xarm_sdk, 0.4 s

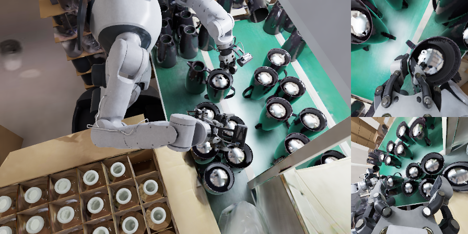R 358 -517 390, 79 21 -58, -21 -79 -57, 121. L 459 -144 238, 28 -40 -87, -82 -58 0, 3. Camera 129 -823 1147, 4 45 -89, 100 -8 0
right.set_servo_cartesian([358.1, -516.5, 389.9, -135.4, -35.4, -44.6])
right.set_gripper_position(850)
left.set_servo_cartesian([458.6, -143.6, 237.5, -179.9, -29.5, -54.9])
left.set_gripper_position(20)

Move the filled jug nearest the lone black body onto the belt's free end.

right.set_servo_cartesian([357.9, -516.7, 389.6, -135.5, -35.4, -44.6])
left.set_servo_cartesian([463.4, -138.5, 351.5, -180.2, -30.5, -54.4])
left.set_gripper_position(0)
